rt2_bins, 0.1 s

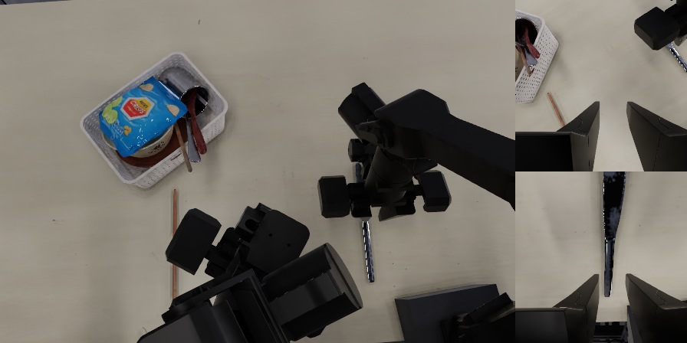R 205 -210 64, -32 3 -95, -11 -99 1, 22. L 173 -16 225, 46 -18 -87, -60 -79 -15, 23. Camera 122 -5 769, 26 -4 -96, -17 -99 0

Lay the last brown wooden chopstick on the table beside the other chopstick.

0 128 128 128 128 128 128 187 137 131 123 128 139 140 184
